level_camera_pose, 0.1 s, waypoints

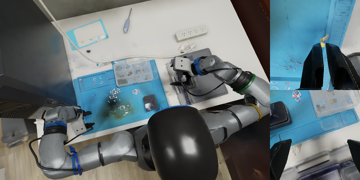R 167 591 198, -61 79 4, 9 2 100, 81. L -248 677 31, -1 100 5, -95 1 -32, 7. Camera 709, 0 98 21, 100 0 0
R542648300439579504509502600081 L438669258499600505405501468007

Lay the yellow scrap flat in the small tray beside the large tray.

R542648300439579505510502600082 L441669263498600505413501451000
